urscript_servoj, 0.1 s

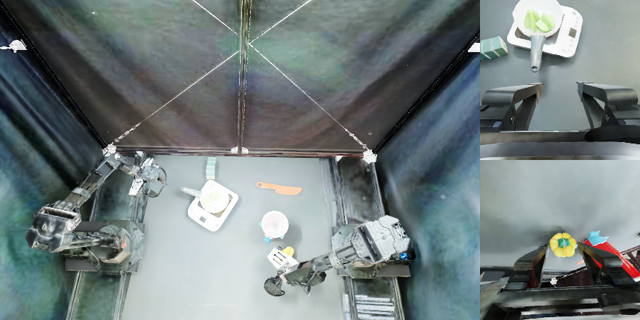R joints 20 10 36 -25 58 -15, -23 -187 29, 40 -6 -91, 57 80 20, 60. L joints 79 -14 45 -42 70 113, 197 299 140, -19 -60 -77, -96 29 1, 44. Camera -203 10 1237, 44 -1 -90, 2 -100 2
servoj([0.3544, 0.1767, 0.6284, -0.4343, 1.0059, -0.2542]) # right
rq_move(2) # right
servoj([1.3867, -0.2484, 0.7787, -0.7246, 1.2236, 1.9774]) # left
rq_move(72) # left

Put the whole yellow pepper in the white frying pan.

servoj([0.3422, 0.1933, 0.6346, -0.4390, 0.9856, -0.2472]) # right
rq_move(171) # right
rq_move(66) # left
